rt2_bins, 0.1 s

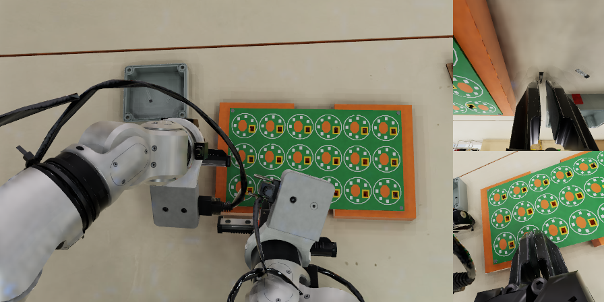R 288 -14 45, 77 -2 -64, -3 -100 -1, 1. L 356 91 12, 31 -3 -95, 6 100 -1, 8. Camera 163 -12 690, 26 9 -96, 1 -100 -8

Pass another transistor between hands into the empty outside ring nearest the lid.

0 128 128 128 128 128 128 255 128 128 128 128 127 129 255
